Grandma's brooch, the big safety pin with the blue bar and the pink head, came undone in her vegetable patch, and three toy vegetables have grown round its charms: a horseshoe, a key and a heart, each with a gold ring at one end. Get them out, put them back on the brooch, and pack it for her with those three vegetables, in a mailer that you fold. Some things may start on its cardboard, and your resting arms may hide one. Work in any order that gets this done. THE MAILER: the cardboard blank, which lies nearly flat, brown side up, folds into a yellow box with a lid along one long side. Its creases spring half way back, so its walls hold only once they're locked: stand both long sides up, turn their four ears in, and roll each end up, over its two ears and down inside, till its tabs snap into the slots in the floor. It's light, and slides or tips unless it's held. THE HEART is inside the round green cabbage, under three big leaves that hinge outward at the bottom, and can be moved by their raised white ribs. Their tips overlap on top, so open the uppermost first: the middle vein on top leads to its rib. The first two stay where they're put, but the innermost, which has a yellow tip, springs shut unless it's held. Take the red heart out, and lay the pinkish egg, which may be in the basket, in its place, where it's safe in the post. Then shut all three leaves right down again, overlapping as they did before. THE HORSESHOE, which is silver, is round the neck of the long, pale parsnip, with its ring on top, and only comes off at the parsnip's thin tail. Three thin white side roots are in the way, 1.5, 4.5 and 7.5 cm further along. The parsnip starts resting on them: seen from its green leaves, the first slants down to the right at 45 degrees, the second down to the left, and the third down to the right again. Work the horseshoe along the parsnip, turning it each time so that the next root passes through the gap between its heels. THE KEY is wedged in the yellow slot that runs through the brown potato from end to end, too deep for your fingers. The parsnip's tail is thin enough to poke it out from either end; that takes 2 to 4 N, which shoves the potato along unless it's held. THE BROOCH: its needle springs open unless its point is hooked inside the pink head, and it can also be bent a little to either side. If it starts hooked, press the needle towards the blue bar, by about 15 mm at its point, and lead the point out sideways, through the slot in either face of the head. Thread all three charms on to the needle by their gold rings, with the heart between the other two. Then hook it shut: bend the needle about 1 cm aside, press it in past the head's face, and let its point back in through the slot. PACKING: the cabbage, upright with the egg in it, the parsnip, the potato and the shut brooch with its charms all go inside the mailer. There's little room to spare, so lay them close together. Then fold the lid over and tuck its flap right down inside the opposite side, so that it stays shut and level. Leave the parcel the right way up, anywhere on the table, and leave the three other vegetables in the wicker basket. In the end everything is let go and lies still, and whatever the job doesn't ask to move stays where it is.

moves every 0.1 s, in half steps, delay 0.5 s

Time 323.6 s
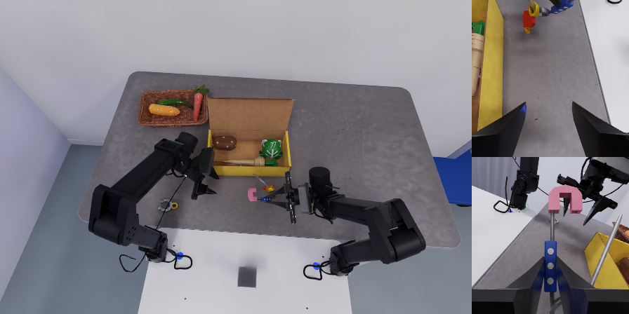C560 R529711331402522501494471595014 L491716343562578487484496401054

L423520481501498518506
L423518481501498520506
L425518481501498520500
L425520479501498520500
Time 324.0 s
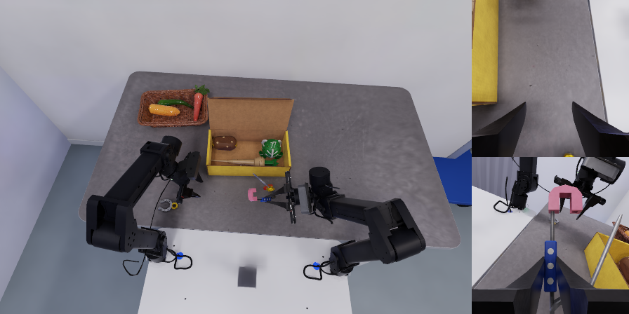C560 R529711331402522501494471595014 L476719341553584491488496401054

L427518481501496518500
L435516482499498516500
L453512483499500512500
L467518484499502510500
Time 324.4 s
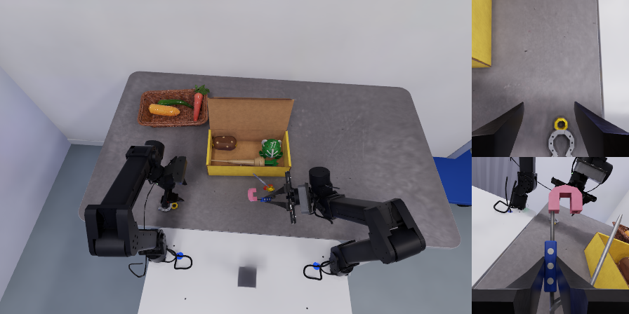C560 R529711331402522501494471595014 L461723340543590494492497400059

L473522486500502508500
L477522489500502508500
L481518491500504506500
L483516491
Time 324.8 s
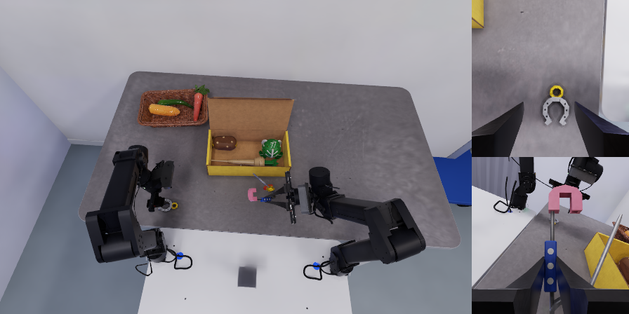C560 R529711331402522501494471595014 L448726338534594497496498400059

L485514491500502504500
L487514491
L487512491500502506500
L487512491
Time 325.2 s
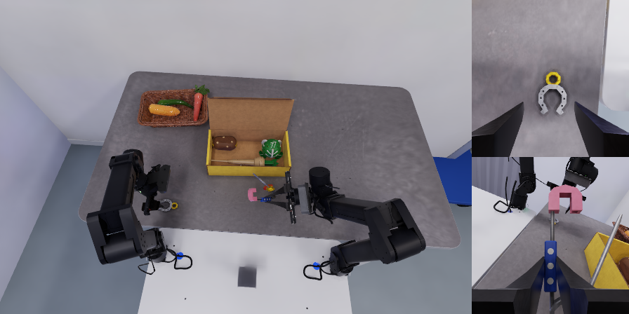C560 R529711331402522501494471595014 L443729337529596498496499400059

L492508493
L496506492
L500504492
L500502492
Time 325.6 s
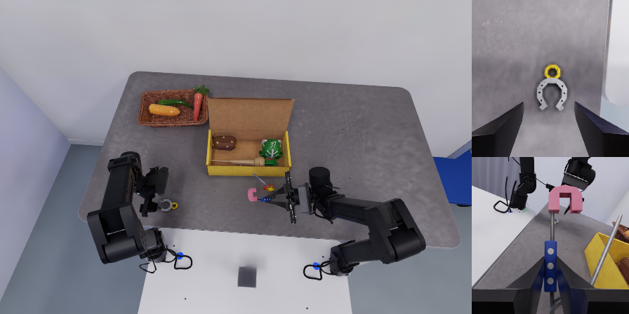C560 R529711331402522501494471595014 L441732336527596499496500400059

L500502492
L500502492
L500502492
L500502492
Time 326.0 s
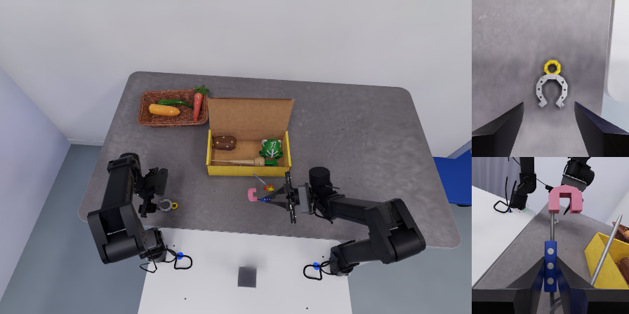C560 R529711331402522501494471595014 L440733336526597499495501400059

L500502492
L500500494
L500500496
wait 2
L504516498
L508528498
L506526502
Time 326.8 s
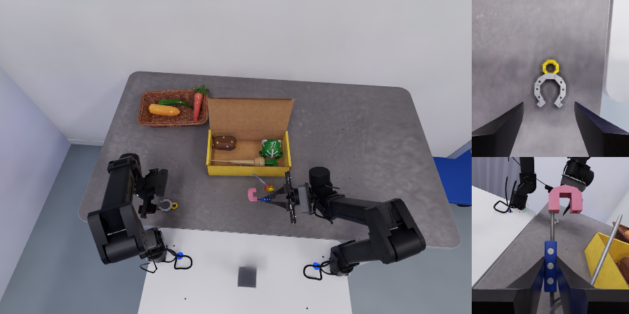C560 R529711331402522501494471595014 L439733336526597499495500400059

L504520506
L504518504
L504518502
L504516504
L504514504
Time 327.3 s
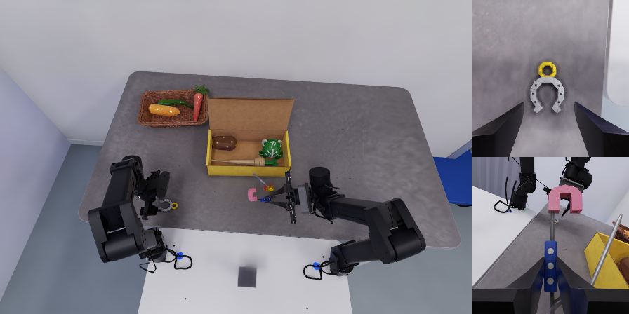C560 R529711331402522501494471595014 L440736335526597497493499400059

L504514504
L504516502500500500500
L502510502
L504508500500500500494
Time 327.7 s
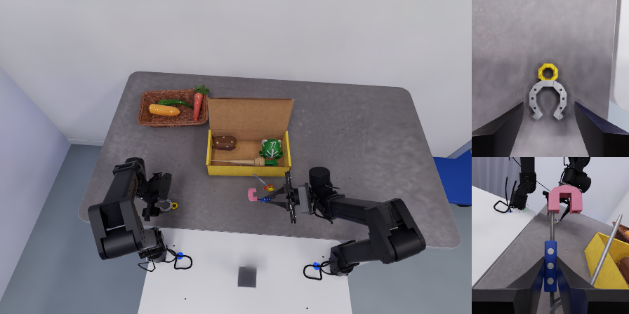C560 R529711331402522501494471595014 L441740335526597498493499400059

L504508500500500500494
L502508500500500500488
L502508500500500500488
L500508500500500500488
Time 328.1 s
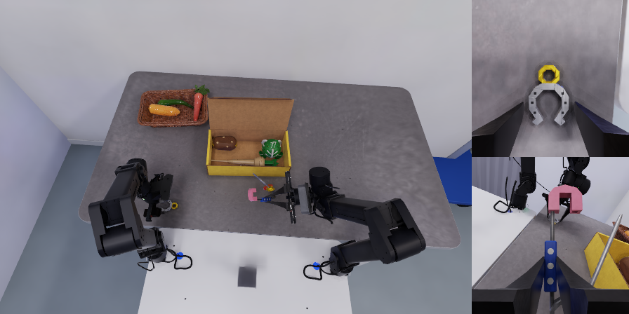C560 R529711331402522501494471595014 L442742335525597498493499400059

L500508500500500500488
L500508500500500500488
L500508500500500500494
L500508500500498500494
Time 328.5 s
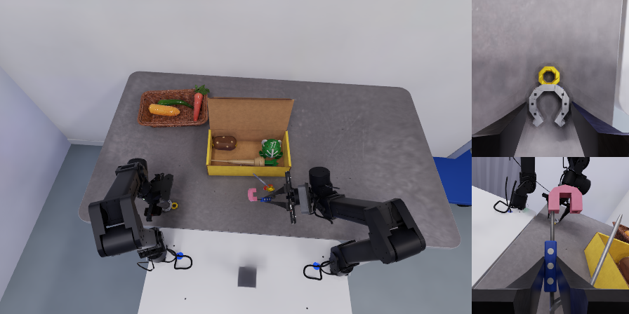C560 R529711331402522501494471595014 L442742335526597497493499400049

L500508500500498500494
L500508500500500502504
L500508500
L498508500
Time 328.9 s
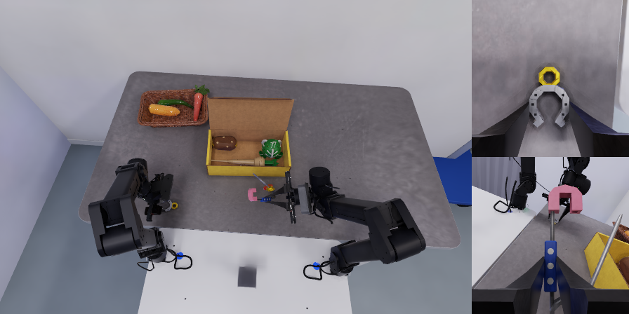C560 R529711331402522501494471595014 L442742335526597497493499400045

L498508500
L500508500
L500508500
L498508500
L498508500
L500508500
L500508500
L498508500
L498508500
L514470503498496494500
L530430506495494488500
L567418512493498478500
L593430512490504473500
L603440514490504471500
L603438518492502470500
L603438518492500470500
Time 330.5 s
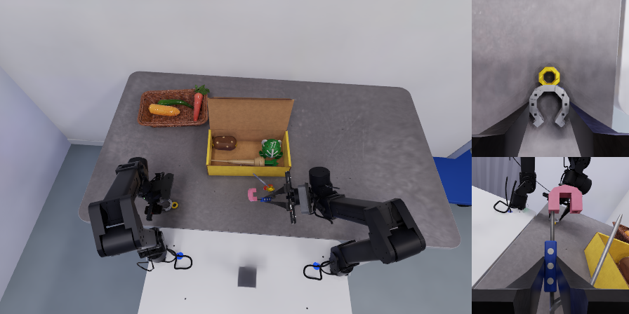C560 R529711331402522501494471595014 L443738336526596497493499400045

L601438520492500468500
L601438520492500468500
L602438522492502470500
L604438522492502470500
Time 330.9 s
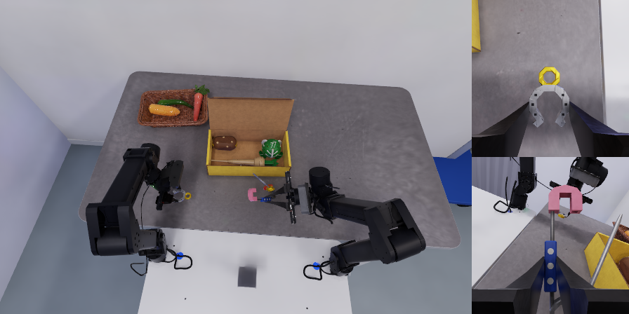C560 R529711331402522501494471595014 L459725339540591492488497401046

L604438522492502470500
L602436524494502468500
L602434524494502468500
L579454517496502474500
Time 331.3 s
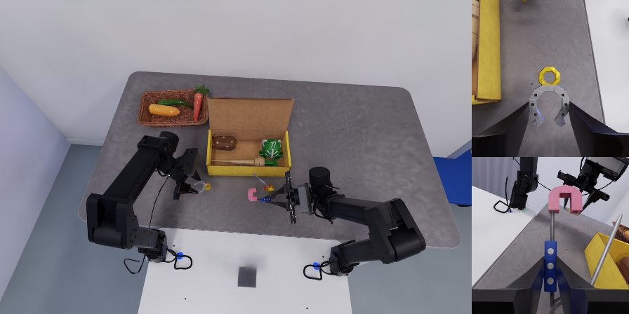C560 R529711331402522501494471595014 L479714343555583487484495401046

L555476511499502482500
L537488508501502488500
L533488508503502490500
L528488506501502490500
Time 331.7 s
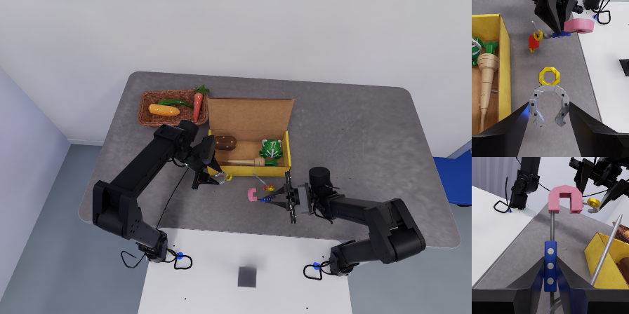C560 R529711331402522501494471595014 L497703346567572482480494402046

L524490506501502492500
L522490507501502492500
L522488507501502492500
L522488505501502492500
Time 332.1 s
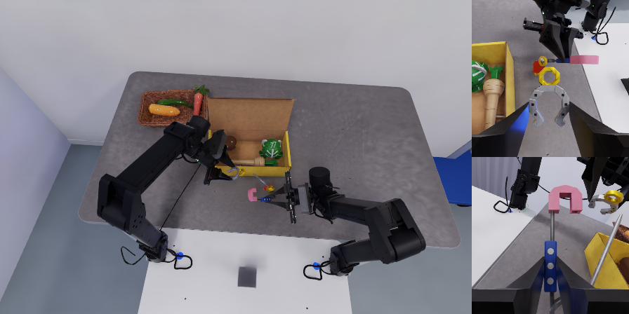C560 R529711331402522501494471595014 L507699347573565480478495403046

L516490505501502492500
L512492505502502494500
L508492503
L506492504
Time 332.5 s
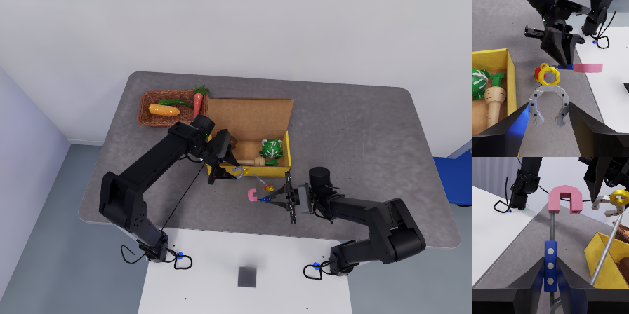C560 R529711331402522501494471595014 L510698348575563479477496403046

L506492504
L506492504
L506492502
L506492502
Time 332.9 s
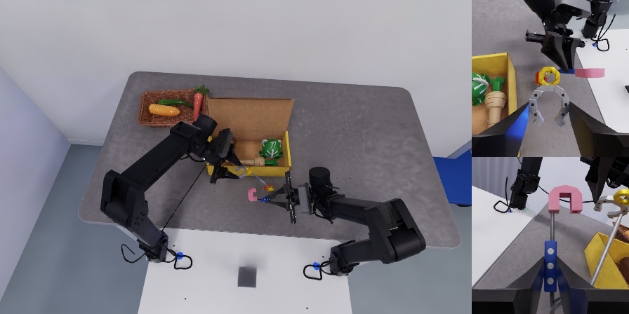C560 R529711331402522501494471595014 L512698348576562479476496403046

L504494502
L504494502
L504496502
L504496502
L504494502
L504494502
L504496502
L504496502
L504496502
L504496502
L516512501
L528528500
L526532498
L516524501
L510518501
L510520499
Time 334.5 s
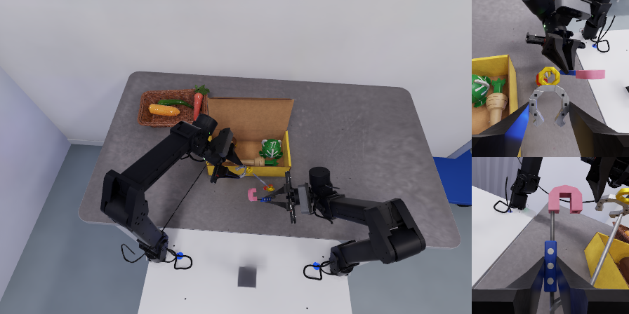C560 R529711331402522501494471595014 L513698349576561479475497403046

L520534497
L528544496
L528544496
L516524501
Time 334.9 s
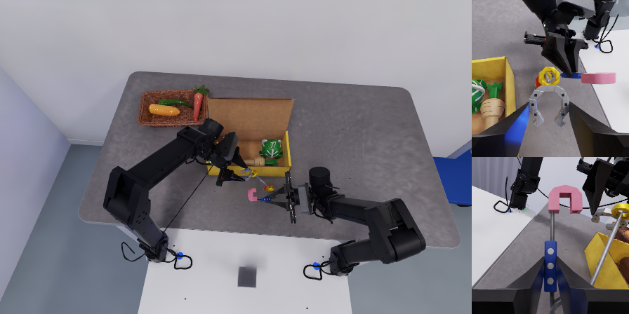C560 R529711331402522501494471595014 L517702348577560478475497403046

L512520501
L514522499
L514524499
L510520501
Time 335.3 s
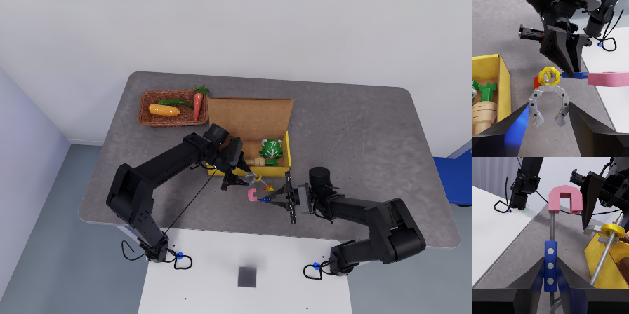C560 R529711331402522501494471595014 L521708346577560478474497403046

L508518500
L508518500
L510516499
L510516499
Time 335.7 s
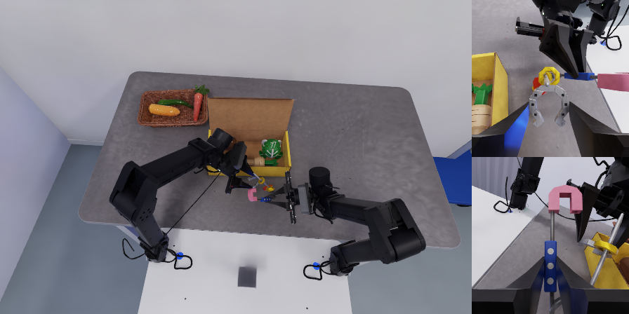C560 R529711331402522501494471595014 L524712346577560478475497403046

L506512500
L502508502
L500506502
L500504502
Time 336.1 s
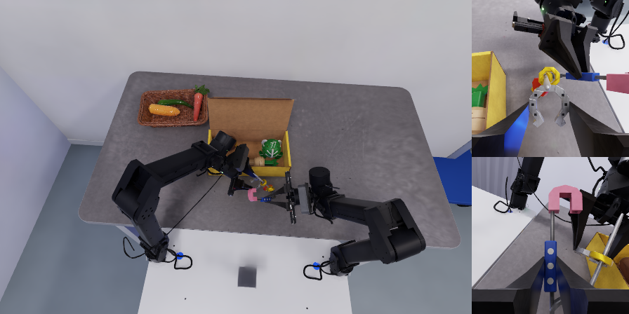C560 R529711331402522501494471595014 L526714345577560478475497403046

L498504500
L498504500
L498504502
hold
